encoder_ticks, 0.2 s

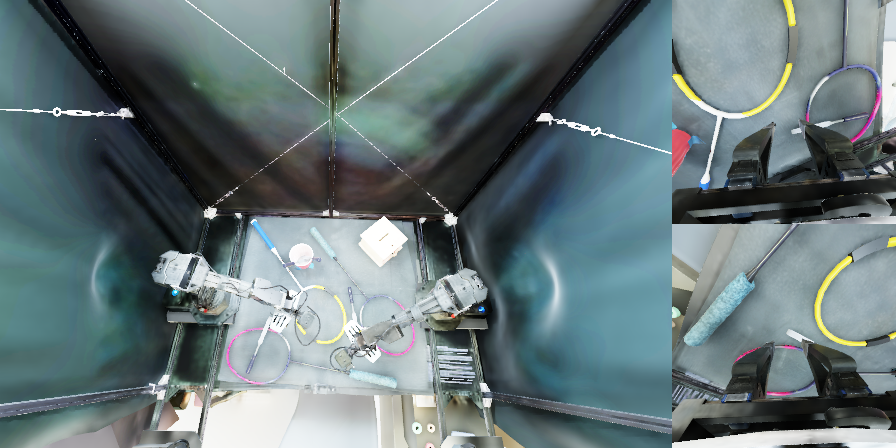R joints 24 9 20 -1 56 -15, -156 -123 84, -3 7 -100, 75 66 3, 40. L joints -9 1 30 -6 58 16, -70 158 94, -11 -1 -99, -92 39 10, 33. Camera -234 -14 1242, 45 -1 -89, 2 -100 2
2323,2146,2277,2038,2680,1872,40,1940,2057,2387,1977,2705,2232,33

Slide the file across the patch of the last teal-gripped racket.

2193,2139,2272,2132,2729,1538,38,2016,2040,2401,1910,2657,2523,32
